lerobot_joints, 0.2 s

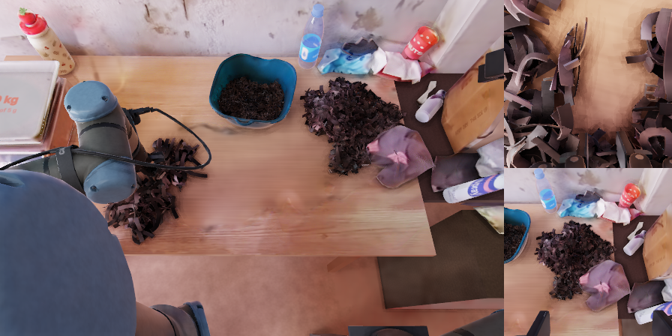R joints -72 -53 -111 -78 83 16, 373 -324 433, 51 1 -86, 1 -100 0, 88. L joints -70 -96 -136 -40 91 1, 406 275 20, 1 0 -100, 31 -95 1, 28. Camera 86 13 753, 43 0 -90, 0 -100 0
{"right_j1.pos": -71.9, "right_j2.pos": -53.3, "right_j3.pos": -111.1, "right_j4.pos": -77.5, "right_j5.pos": 82.5, "right_j6.pos": 15.6, "right_grip.pos": 100, "left_j1.pos": -70.4, "left_j2.pos": -95.6, "left_j3.pos": -135.5, "left_j4.pos": -40.0, "left_j5.pos": 90.7, "left_j6.pos": 1.5, "left_grip.pos": 32}

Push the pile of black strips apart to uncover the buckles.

{"right_j1.pos": -71.9, "right_j2.pos": -53.3, "right_j3.pos": -111.1, "right_j4.pos": -77.5, "right_j5.pos": 82.5, "right_j6.pos": 15.6, "right_grip.pos": 100, "left_j1.pos": -70.4, "left_j2.pos": -94.3, "left_j3.pos": -137.3, "left_j4.pos": -39.6, "left_j5.pos": 90.8, "left_j6.pos": 6.5, "left_grip.pos": 32}
